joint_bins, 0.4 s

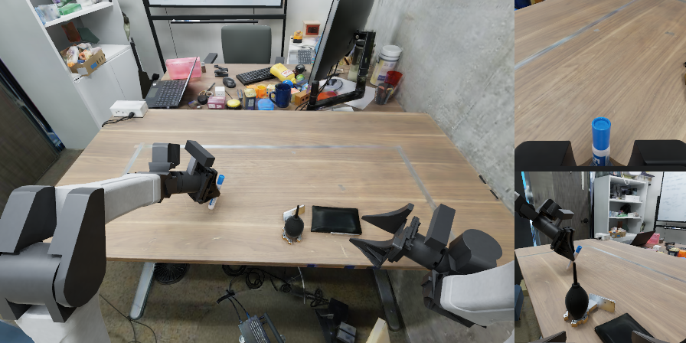R joints -27 102 24 78 -80 0, 331 -229 112, 60 80 0, 80 -60 0, 74. L joints -2 113 72 -4 36 29, 478 152 65, 55 -61 -57, -73 -68 2, 15. Camera 27 13 633, 69 2 -72, 2 -100 0

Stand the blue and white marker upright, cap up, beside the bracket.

128 128 128 128 128 128 255 128 125 84 210 176 105 0
